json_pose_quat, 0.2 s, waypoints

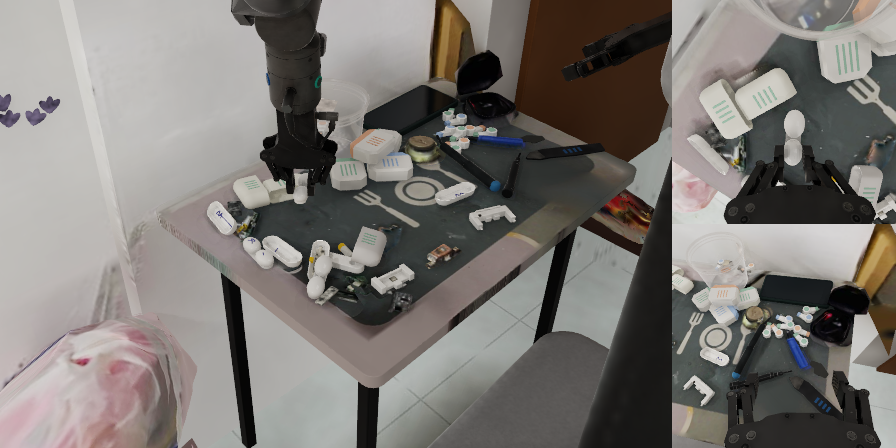R 254 -219 162, 79 14 -59, 16 -99 -2, 72. L 436 116 52, 13 -15 -98, -80 -60 -2, 18. Camera -119 650 579, 54 -58 -61, -73 -68 0
{"right": {"position": [0.254, -0.219, 0.162], "rotation": [0.045, -0.890, -0.067, -0.449], "gripper": 0.072}, "left": {"position": [0.436, 0.116, 0.052], "rotation": [0.036, 0.889, -0.448, 0.092], "gripper": 0.018}}

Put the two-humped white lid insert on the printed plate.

{"left": {"position": [0.382, 0.002, 0.060], "rotation": [0.036, 0.921, -0.375, 0.096], "gripper": 0.005}}
